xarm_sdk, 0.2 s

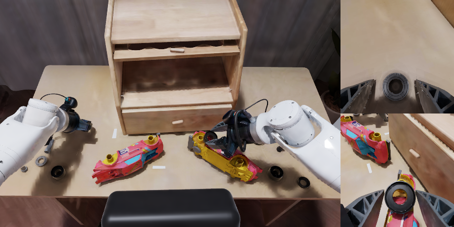R 412 -147 142, 28 64 -71, 92 -40 0, 45. L 548 311 25, 49 -18 -85, -35 -94 0, 58. Camera -4 2 853, 58 -2 -81, -2 -100 1
right.set_servo_cartesian([411.6, -147.5, 142.5, -180.0, -44.6, 66.4])
right.set_gripper_position(445)
left.set_servo_cartesian([547.7, 311.4, 24.7, -179.7, -31.6, -20.6])
left.set_gripper_position(570)

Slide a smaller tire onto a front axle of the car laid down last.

right.set_servo_cartesian([414.7, -145.0, 140.8, -179.8, -44.5, 66.0])
right.set_gripper_position(0)
left.set_servo_cartesian([547.4, 310.7, 17.0, -179.8, -31.5, -20.6])
left.set_gripper_position(556)
